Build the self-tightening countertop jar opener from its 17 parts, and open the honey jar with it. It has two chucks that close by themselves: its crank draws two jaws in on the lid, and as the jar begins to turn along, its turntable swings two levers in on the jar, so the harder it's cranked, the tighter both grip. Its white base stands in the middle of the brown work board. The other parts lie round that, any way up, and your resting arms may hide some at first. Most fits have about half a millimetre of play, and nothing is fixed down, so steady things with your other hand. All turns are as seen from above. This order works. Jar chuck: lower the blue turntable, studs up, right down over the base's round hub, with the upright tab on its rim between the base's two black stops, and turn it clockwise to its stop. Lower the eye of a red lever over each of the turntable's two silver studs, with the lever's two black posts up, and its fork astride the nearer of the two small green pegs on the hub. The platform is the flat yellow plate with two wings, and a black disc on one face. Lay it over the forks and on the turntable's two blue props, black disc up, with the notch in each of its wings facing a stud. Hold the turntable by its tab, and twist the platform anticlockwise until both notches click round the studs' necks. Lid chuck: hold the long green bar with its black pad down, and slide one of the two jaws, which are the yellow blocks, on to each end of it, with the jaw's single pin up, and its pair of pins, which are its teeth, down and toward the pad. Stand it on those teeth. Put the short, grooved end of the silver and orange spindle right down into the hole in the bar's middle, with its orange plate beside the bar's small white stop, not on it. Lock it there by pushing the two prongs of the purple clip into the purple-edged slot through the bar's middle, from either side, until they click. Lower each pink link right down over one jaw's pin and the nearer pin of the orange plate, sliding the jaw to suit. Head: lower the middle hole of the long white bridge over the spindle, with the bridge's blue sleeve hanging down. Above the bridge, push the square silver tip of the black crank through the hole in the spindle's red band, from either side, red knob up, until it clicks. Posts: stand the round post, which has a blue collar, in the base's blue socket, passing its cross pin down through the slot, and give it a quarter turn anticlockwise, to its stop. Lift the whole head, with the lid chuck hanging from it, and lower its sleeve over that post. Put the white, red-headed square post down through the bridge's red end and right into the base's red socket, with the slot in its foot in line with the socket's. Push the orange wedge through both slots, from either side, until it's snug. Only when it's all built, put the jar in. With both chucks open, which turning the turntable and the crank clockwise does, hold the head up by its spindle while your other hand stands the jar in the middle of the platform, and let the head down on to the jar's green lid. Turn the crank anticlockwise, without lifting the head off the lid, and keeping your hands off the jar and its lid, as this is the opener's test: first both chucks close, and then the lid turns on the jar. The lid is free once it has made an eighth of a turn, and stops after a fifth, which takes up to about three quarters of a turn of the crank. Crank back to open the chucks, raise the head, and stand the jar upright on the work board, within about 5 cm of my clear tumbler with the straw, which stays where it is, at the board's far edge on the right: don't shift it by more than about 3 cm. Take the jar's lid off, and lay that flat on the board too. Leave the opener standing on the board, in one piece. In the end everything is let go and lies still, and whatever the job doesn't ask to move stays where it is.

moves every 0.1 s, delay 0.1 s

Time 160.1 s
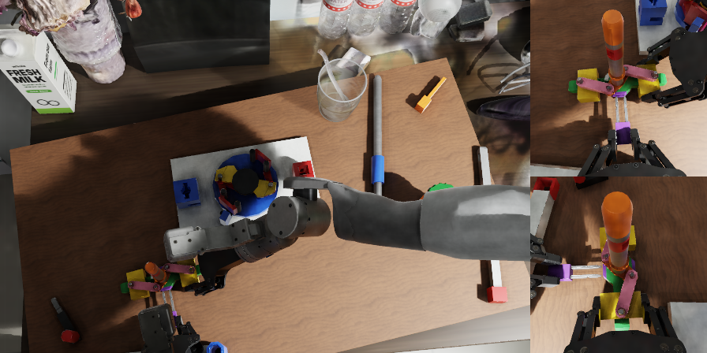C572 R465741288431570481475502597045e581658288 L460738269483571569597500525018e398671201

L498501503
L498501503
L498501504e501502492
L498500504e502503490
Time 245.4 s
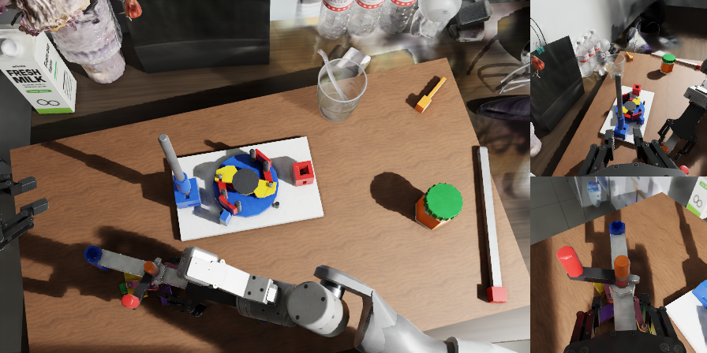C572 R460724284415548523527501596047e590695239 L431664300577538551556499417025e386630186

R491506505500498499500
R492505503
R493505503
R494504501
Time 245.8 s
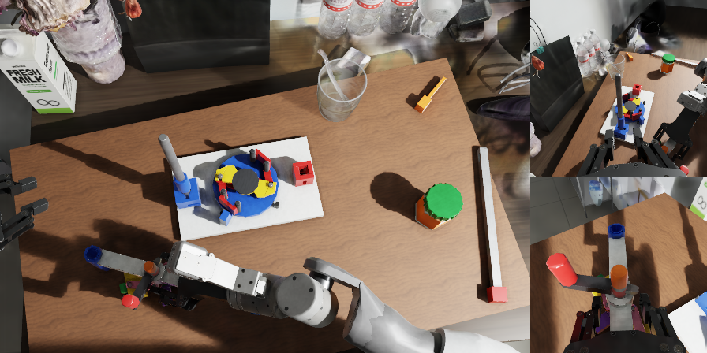C572 R456726286415549522525500597047e587695241 L431664300577538551556499417025e386630186

R495504501
R497503501
R497503500
R495503500
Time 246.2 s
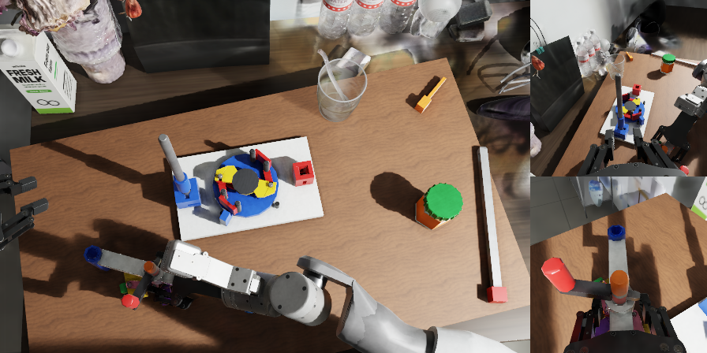C572 R454727287415549522525500597047e585696242 L431664300577538551556499417025e386630186

R495503501
R498502501500500500473
R500502500500500500473
R500501500500500500482
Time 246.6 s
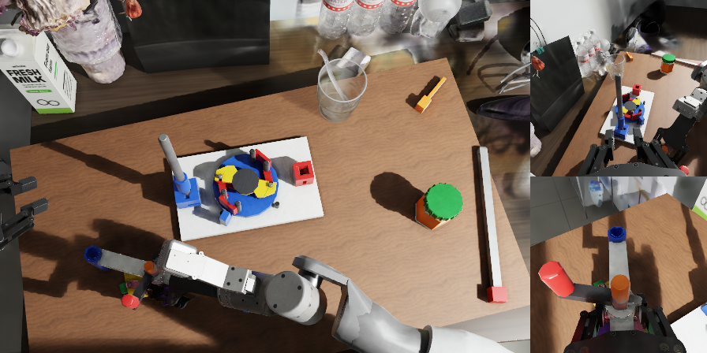C572 R453727287415548521525501597035e584696242 L431664300577538551556499417025e386630186

R500502500500500500489
R500502499500500500489
R501502499499500499489
hold
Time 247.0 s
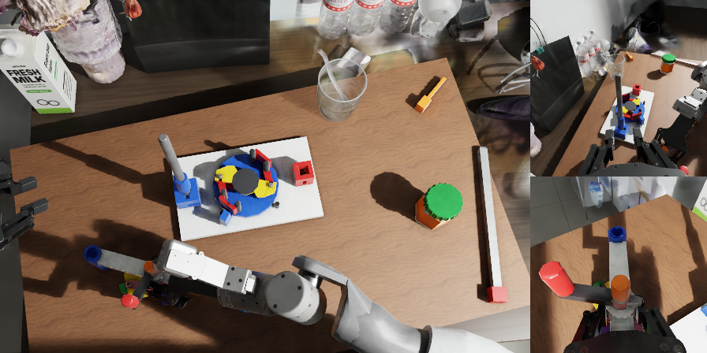C572 R453727287415548522525500597032e584696242 L431664300577538551556499417025e386630186

hold
hold
hold
R500492500
R500484500
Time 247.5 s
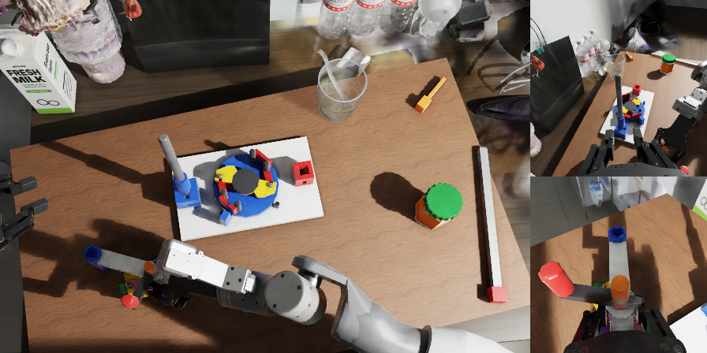C572 R453727287415548521525501597032e583696242 L431664300577538551556499417025e386630186

R501467502501498501490
R502451505502496502490
R510434514503493503490
R518426518503491503490
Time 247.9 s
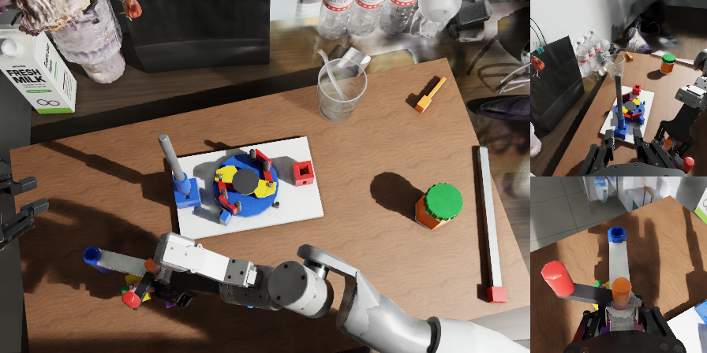C572 R455720286416552518522502598032e584695245 L431664300577538551556499417025e386630186

R524424525504491503490e514480535
R525425524503491503490
R526427525503491502490
R527428525504491502490
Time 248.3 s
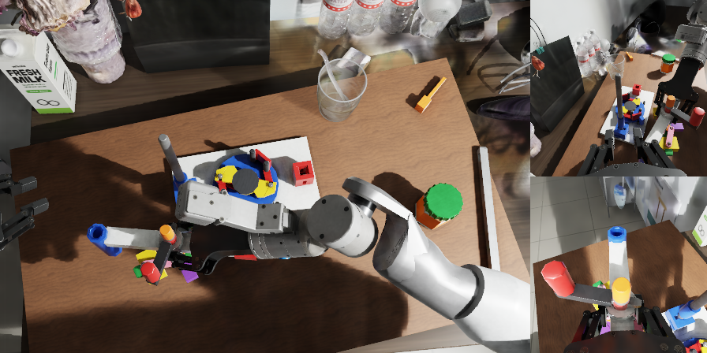C572 R465692293414551503506504600032e590686260 L431664300577538551556499417025e386630186

R528428525505491502490
R529431526504491501490
R525440523504492501490
R521448520504493501490
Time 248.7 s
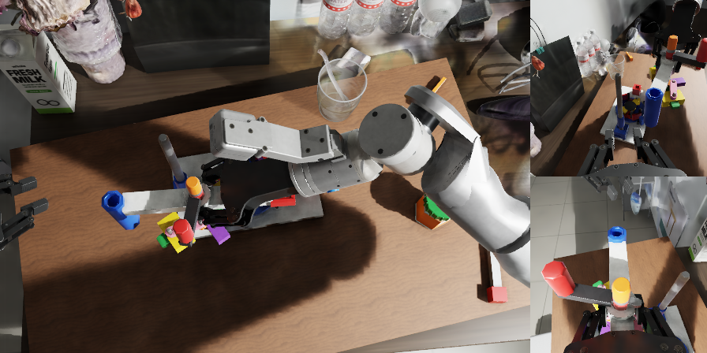C572 R475670300414551491492504600032e595672274 L431664300577538551556499417025e386630186

R515462513502493501490
R510472510502494501490
R504485505502497501490
R500491503e505490503
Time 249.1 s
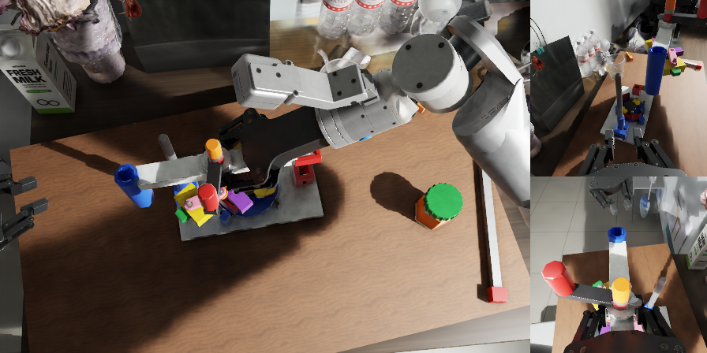C572 R482655306416551484482502598032e598660281 L431664300577538551556499417025e386630186

R499495500e504493501
R500496501
R499495500
R499495500
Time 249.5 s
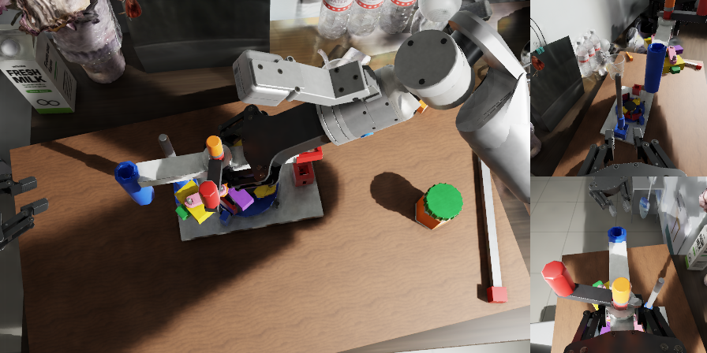C572 R482654306416551484482502598032e599658282 L431664300577538551556499417025e386630186

R499495500
R500496499
R500498499
hold
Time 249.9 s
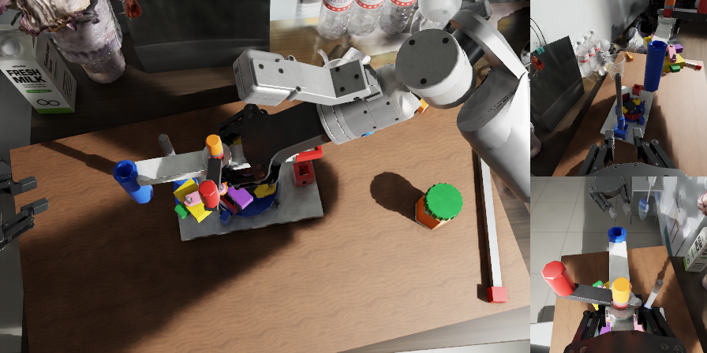C572 R482653306415551484482501598032e599658282 L431664300577538551556499417025e386630186

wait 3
R502499507
R503497514
R506496528
R508496536
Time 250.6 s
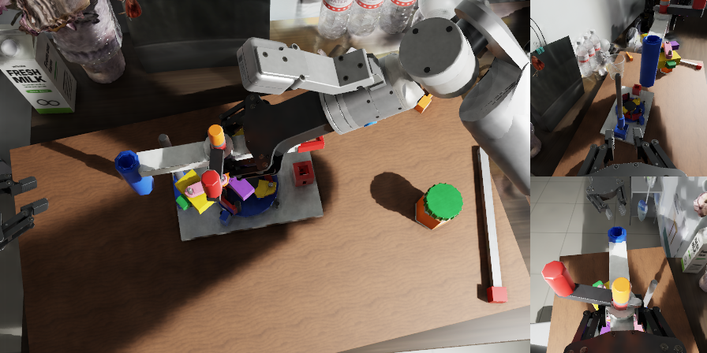C572 R483652308415550484482500598032e599657282 L431664300577538551556499417025e386630186

R509498540500500500490e499480510
R508502538e498480509
R507509527
R504514515
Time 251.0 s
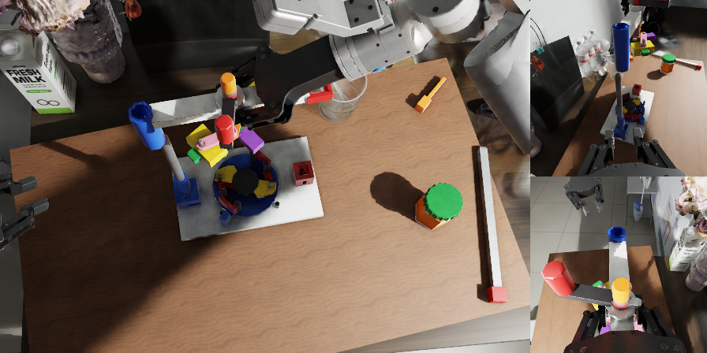C572 R486652324415550484481500598032e597650286 L431664300577538551556499417025e386630186

R500511503
R500506500
R499502499e503497499
R499502499
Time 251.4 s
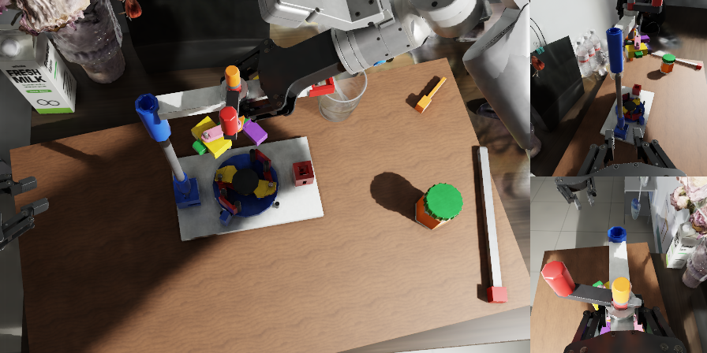C572 R486654327415550484481500598032e597649286 L431664300577538551556499417025e386630186

hold
hold
hold
hold
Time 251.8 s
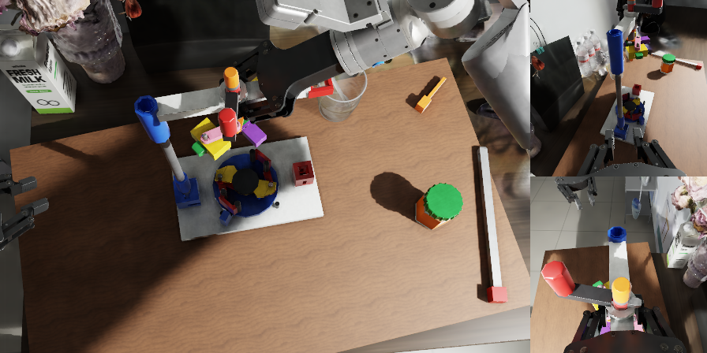C572 R486655327415550484481500598032e597649286 L431664300577538551556499417025e386630186

R501501500500501501490
R501502500
R501504499
R500504499
R500504499e506493499
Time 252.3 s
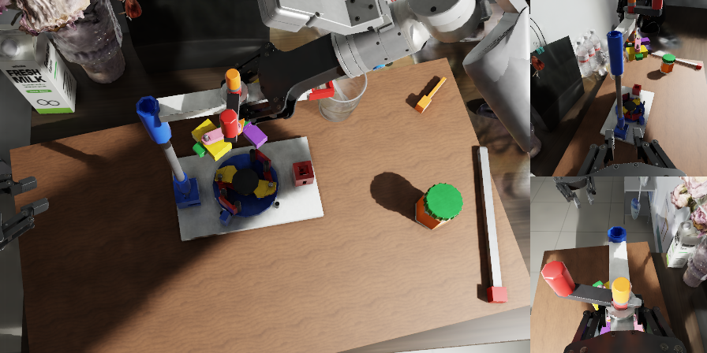C572 R487656327415550484482500598032e598649286 L431664300577538551556499417025e386630186

R500504500e506492499
R501505501
R500504500
R500504500
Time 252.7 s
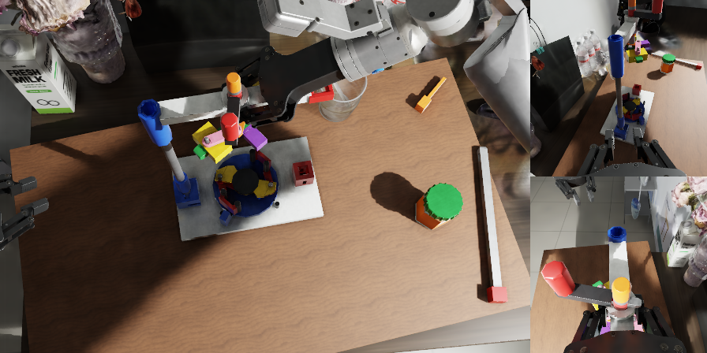C572 R487657326415550484482500598032e600648286 L431664300577538551556499417025e386630186

R500505500
R499506499
R500506500e504494499
R500507499e505493499
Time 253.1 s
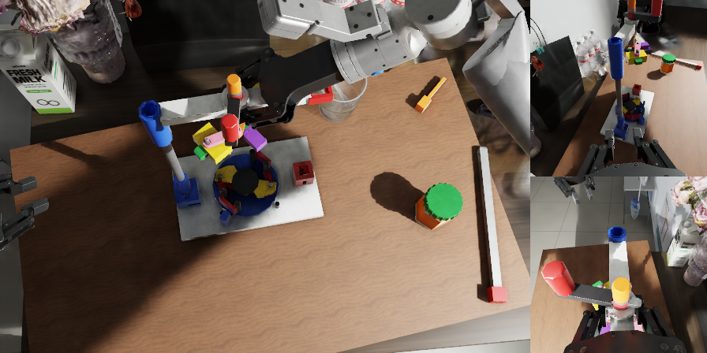C572 R487659326414549484482500598032e600648285 L431664300577538551556499417025e386630186

R501505501
R500503500
hold
hold
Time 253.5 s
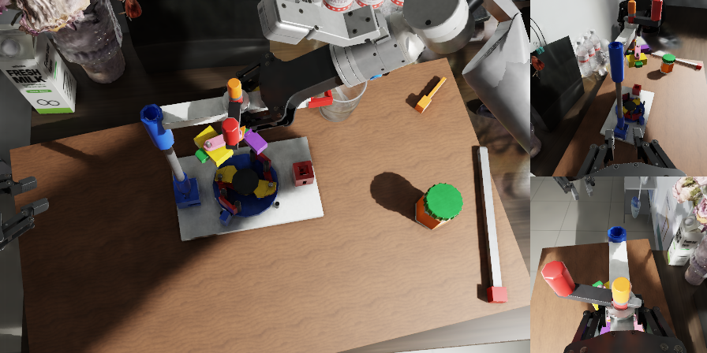C572 R487661327415550484482500598032e601647285 L431664300577538551556499417025e386630186

hold
R499503500
R500505499
R500507499
R500505500
R500505500
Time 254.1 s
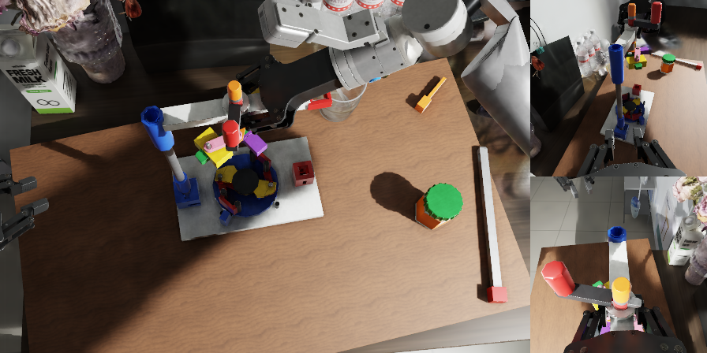C572 R487662326414549484482500598032e601647285 L431664300577538551556499417025e386630186

R500506500
R500508500
R500505500
R500505500e502495500
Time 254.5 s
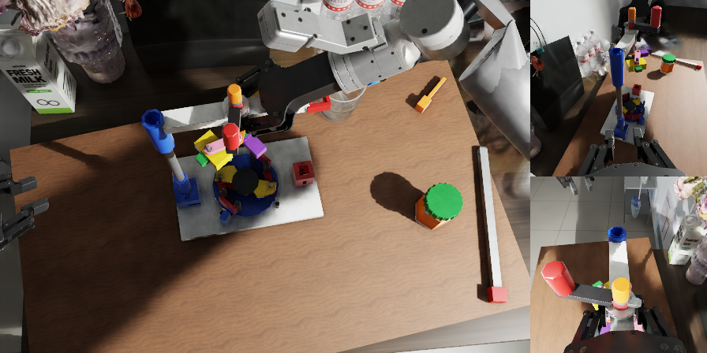C572 R487664326414549484482500598032e601648285 L431664300577538551556499417025e386630186

R500506501e502495500
R501507501
R500503501
R500504501
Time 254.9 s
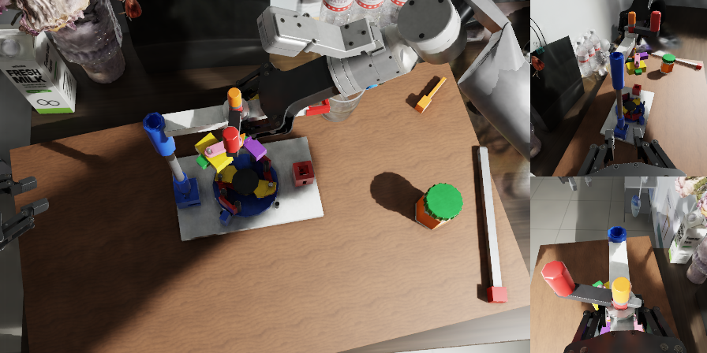C572 R487666326415549484482500598032e602647285 L431664300577538551556499417025e386630186

R500506501
R500508500
R500506500
R500505500
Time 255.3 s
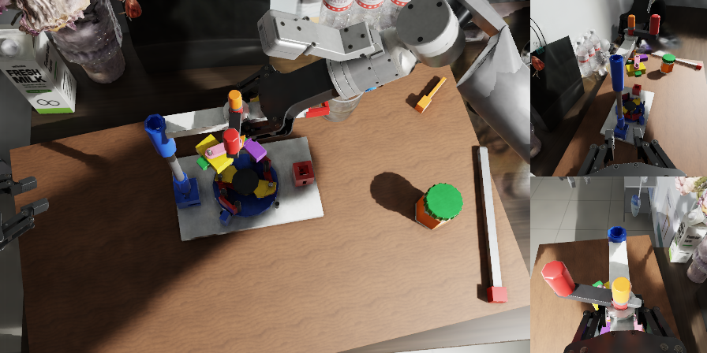C572 R487668326414549484482500598032e602648284 L431664300577538551556499417025e386630186

R500506500
R500508500
R500506501
R500505501
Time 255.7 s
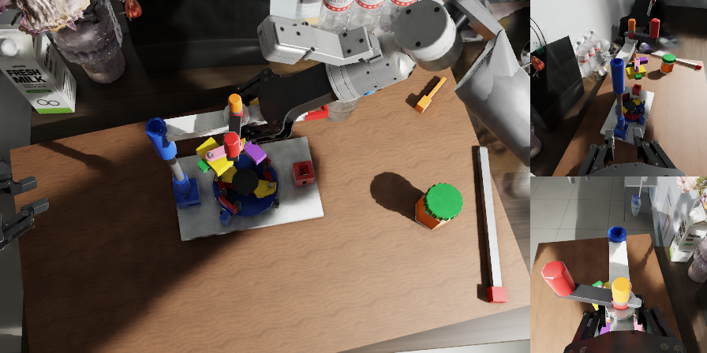C572 R487670326414549484482500598032e602649284 L431664300577538551556499417025e386630186

R500506500
R500508500
R500505500
R500505500
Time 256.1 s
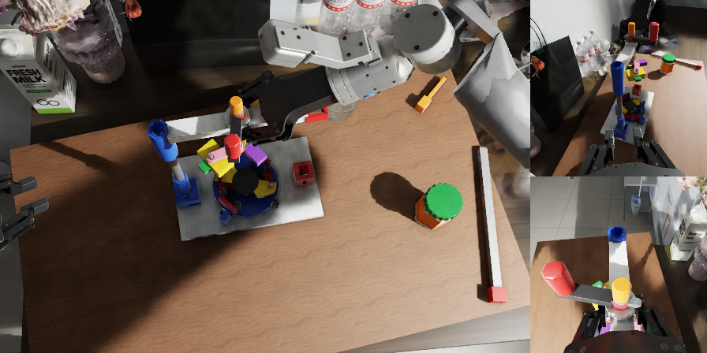C572 R487672326414549484482500598032e602649284 L431664300577538551556499417025e386630186

R499506500
R500508500
R500505500e501497501
R499505500e501497501
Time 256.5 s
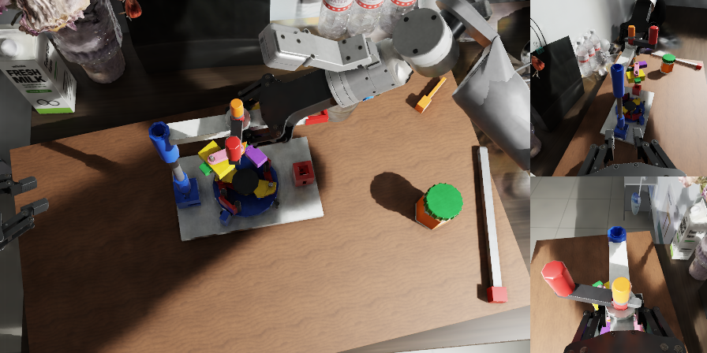C572 R487674326414549484482500598032e602650283 L431664300577538551556499417025e386630186

R500505501
R500506501
R500505500
R500505500
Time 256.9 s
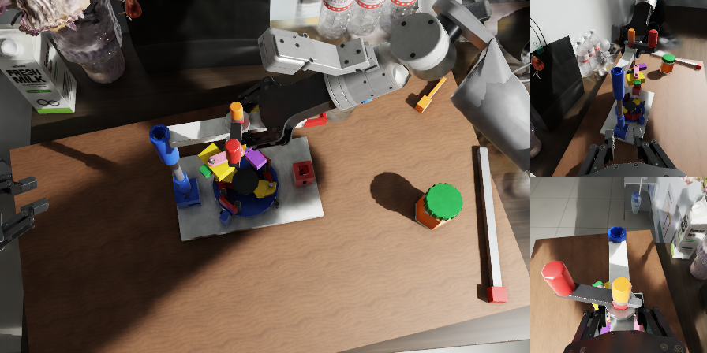C572 R487676326414549484482500598032e602649283 L431664300577538551556499417025e386630186

R500506500
R500508500
R500508500
R500507500
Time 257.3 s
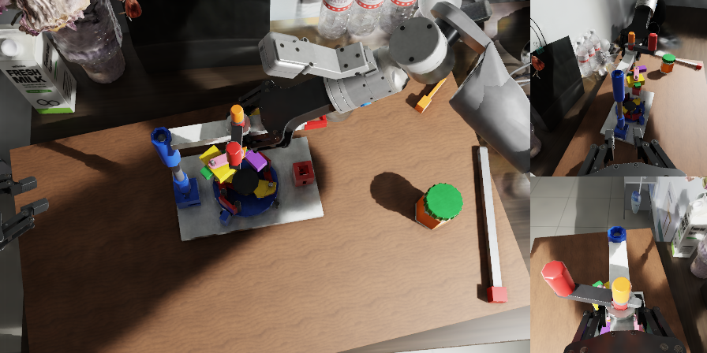C572 R487678326414549484482500598032e602650283 L431664300577538551556499417025e386630186

R499508500
R499506500
R499506500
R499506500
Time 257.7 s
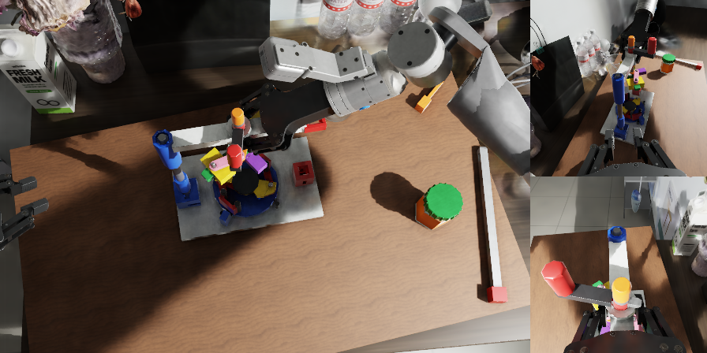C572 R487680326415549484482500598032e602651283 L431664300577538551556499417025e386630186

R499507500
R499505500
R499505500
R499506500
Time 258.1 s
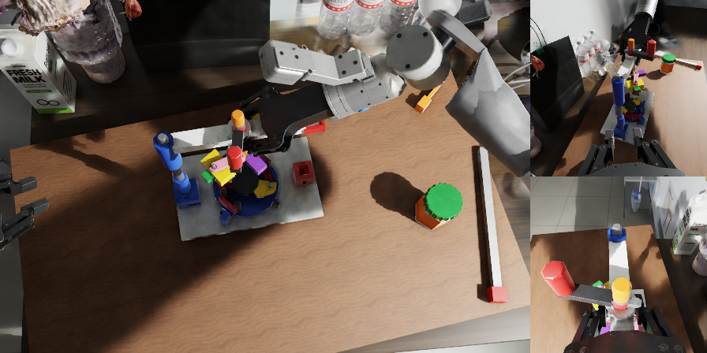C572 R487682326414549484482500598032e602651283 L431664300577538551556499417025e386630186

R500508500
R499505499
R499505499
R499506499
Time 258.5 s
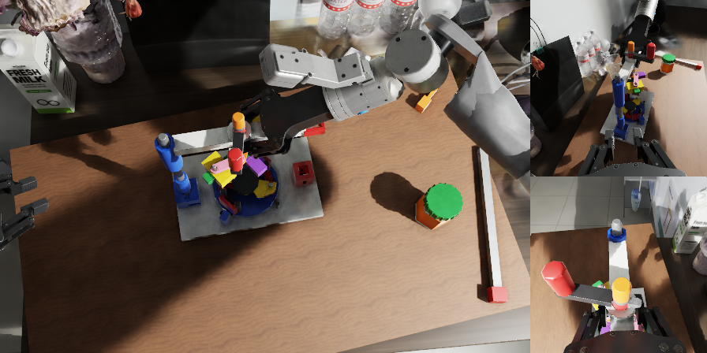C572 R487684327414549484482500598032e602652283 L431664300577538551556499417025e386630186

R499508499
R499505500
R499505500
R499506500
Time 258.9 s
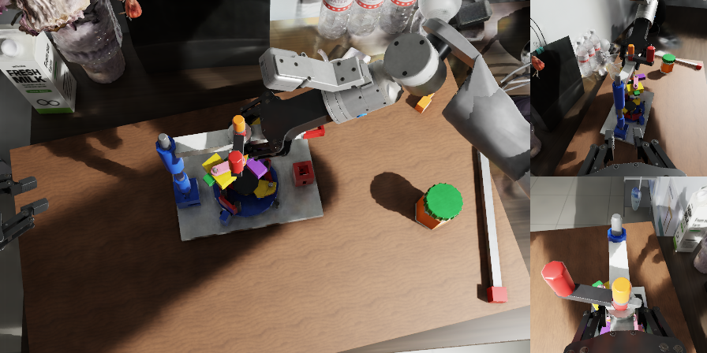C572 R487686327415549484482500598032e602653282 L431664300577538551556499417025e386630186

R499508499
R499505499
R499505499
R499506500
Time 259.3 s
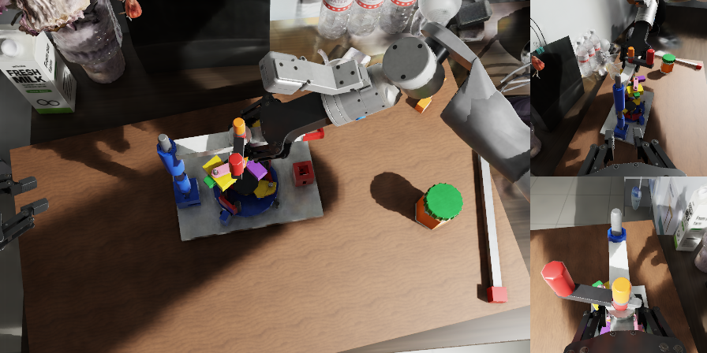C572 R487688326415549484482500598032e602653282 L431664300577538551556499417025e386630186

R499508500
R499507500
R499507499
R499507499
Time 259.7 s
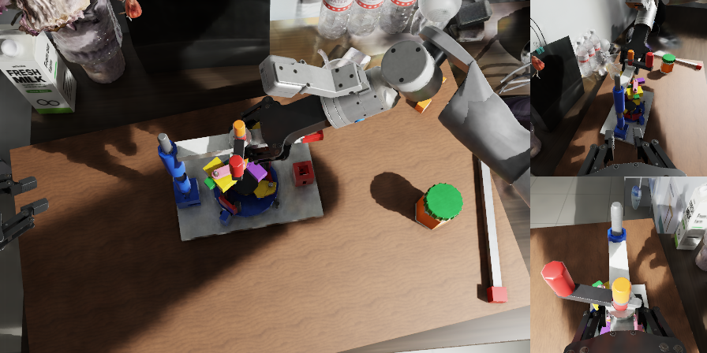C572 R487690327415549484482500598032e601654282 L431664300577538551556499417025e386630186

R499506499
R499505500
R499506500
R499507499
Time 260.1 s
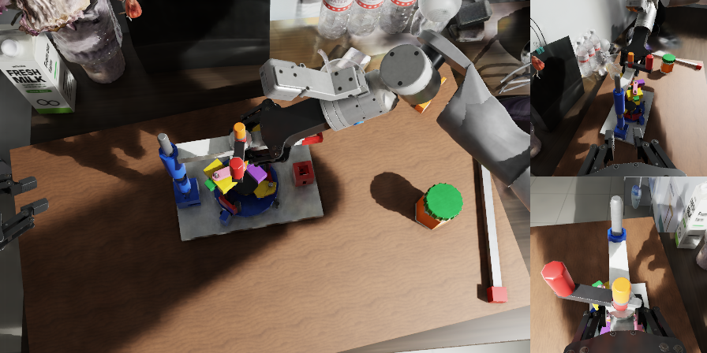C572 R487692327414549484482500598032e601655282 L431664300577538551556499417025e386630186

R499506499
R499505499
R499506500
R499507500
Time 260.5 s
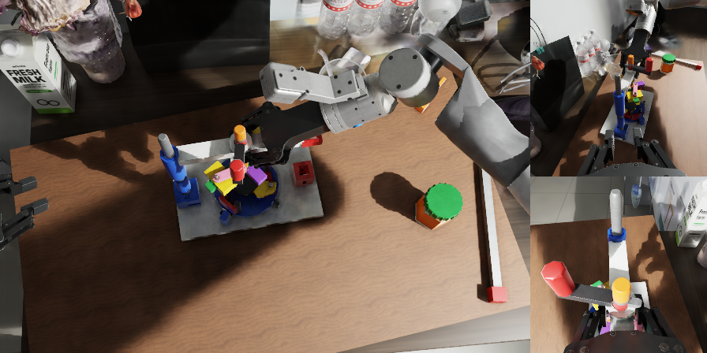C572 R487694327414549484482500598032e601655282 L431664300577538551556499417025e386630186

R499505499
R499505499
R499506499
R499508499
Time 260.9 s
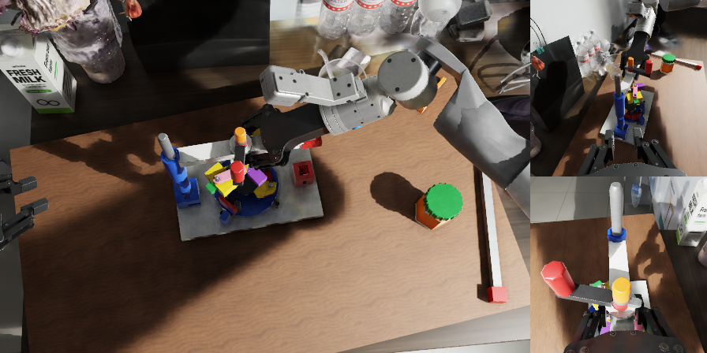C572 R487696327414549484482500598032e601656282 L431664300577538551556499417025e386630186

R499505499
R499505499
R498506500
R499508500
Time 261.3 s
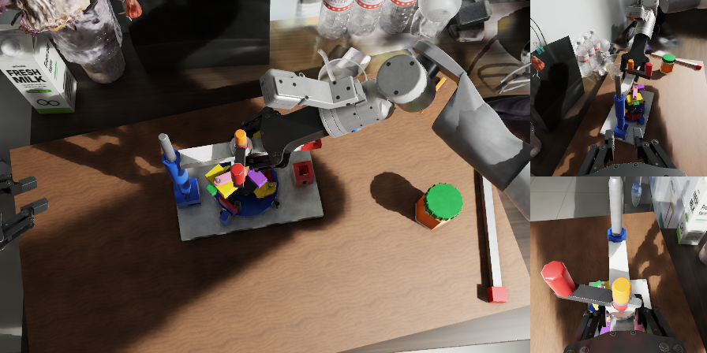C572 R487698327414549484482500598032e601657281 L431664300577538551556499417025e386630186

R499505499
R499503499
R499503500
R499503500
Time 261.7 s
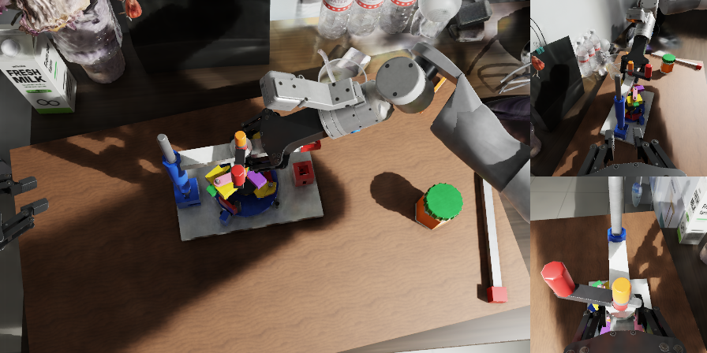C572 R487699326414549484482500598032e600657281 L431664300577538551556499417025e386630187

R499502499
R500500500
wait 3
R500500500500500500518 L501500500502503502500
R500500500500500500518 L502501500503506505500
R507496501500500500514 L506501503504510510500
R515492501 L511500505506512513500
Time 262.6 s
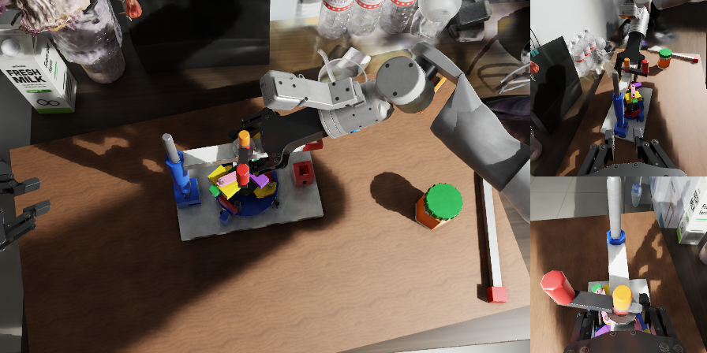C572 R487699327414549484482500598047e601657281 L432665300578542547550505413025e386630189

R528486504 L522500508509517517500
R536481506 L528502509510520520500
R551484504499510498481 L534501511510522521500
R563489499498519497481 L535502512510522521500
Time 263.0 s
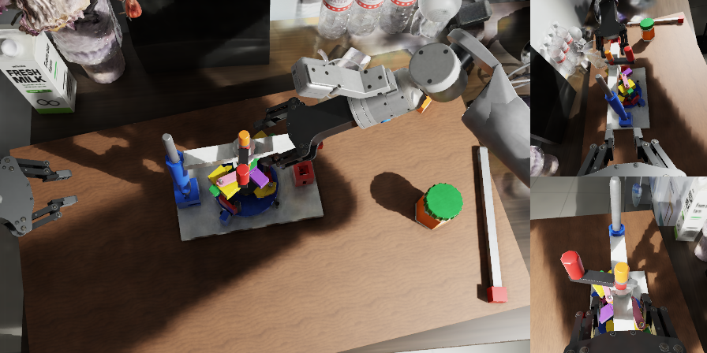C572 R498692329414549486485500599046e609653277 L441667303574558533522525406025e386627201

R571501491497520496487 L537502512510522521500
R570506487497518496500e546476444 L538502512510521521500
R570511485497518496500e538468444 L539503513510521521500
R569513483496518497500 L539504512510522522500
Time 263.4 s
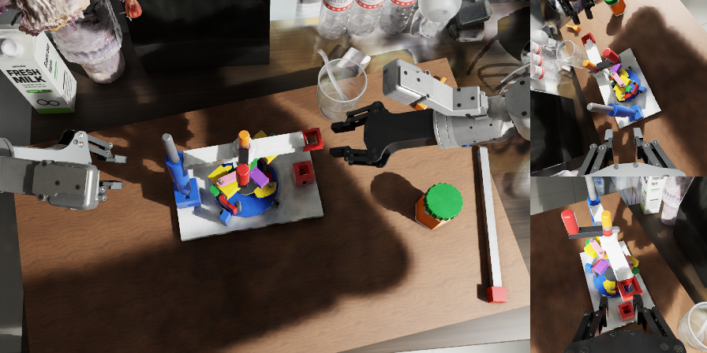C572 R526690328415552509513503599030e628642258 L455669309560577520483538409025e390622219

R569516480496518496500 L539505512509522522500
R568517478496519495500 L538505512509522521500
R567521474495520495500 L537506513509522521500
R566522472495521496500 L536507513509522522500e542467536
